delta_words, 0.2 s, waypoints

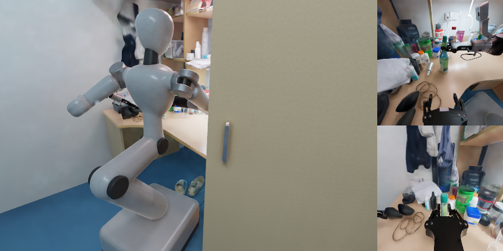R -229 397 1591, -40 8 91, 92 0 40, 25. L -431 456 1481, 68 58 45, 55 1 -84, 69. Camera 769, 0 39 92, 100 0 0

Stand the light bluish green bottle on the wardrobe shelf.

R right 0 tipaway 0 close 25
